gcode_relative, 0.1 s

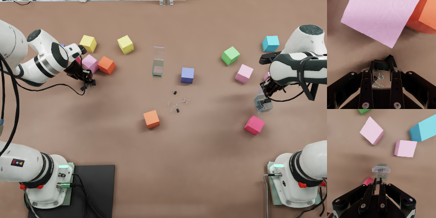R 316 -445 123, -19 -1 -98, 21 -98 -3, 14. L 446 414 20, -5 -29 -96, -17 -94 29, 30. Camera -95 17 1036, 35 1 -94, 0 -100 -1

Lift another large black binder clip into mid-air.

T1 G91 G1 X0.0 Y0.0 Z0.0 A-0.1 B0.1 C0.0 S0.0
T2 G91 G1 X-0.3 Y-0.2 Z16.6 A0.1 B0.1 C-0.1 S0.0
